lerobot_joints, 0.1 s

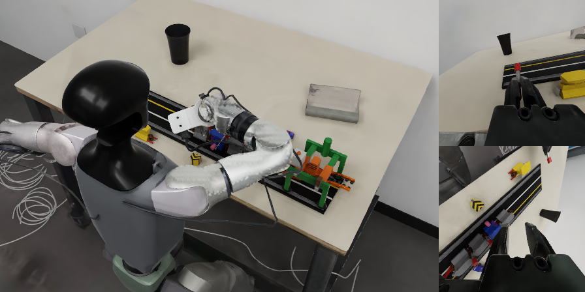R joints -88 -47 79 -18 7 14 38, 291 51 139, 29 60 -74, 35 65 67, 25. L joints 24 76 -33 7 -59 -53 9, 250 320 59, 99 0 -13, -2 -99 -17, 7. Camera -354 -464 923, 56 39 -73, 57 -82 0
{"right_j1.pos": -88.1, "right_j2.pos": -47.0, "right_j3.pos": 78.7, "right_j4.pos": -18.4, "right_j5.pos": 7.0, "right_j6.pos": 14.1, "right_j7.pos": 38.1, "right_grip.pos": 29, "left_j1.pos": 24.0, "left_j2.pos": 76.4, "left_j3.pos": -32.7, "left_j4.pos": 6.7, "left_j5.pos": -59.4, "left_j6.pos": -52.9, "left_j7.pos": 9.3, "left_grip.pos": 8}

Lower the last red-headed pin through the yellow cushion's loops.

{"right_j1.pos": -88.1, "right_j2.pos": -47.0, "right_j3.pos": 78.7, "right_j4.pos": -18.4, "right_j5.pos": 7.0, "right_j6.pos": 14.1, "right_j7.pos": 38.1, "right_grip.pos": 30, "left_j1.pos": 20.8, "left_j2.pos": 72.8, "left_j3.pos": -33.0, "left_j4.pos": 8.4, "left_j5.pos": -42.6, "left_j6.pos": -56.4, "left_j7.pos": 14.5, "left_grip.pos": 0}
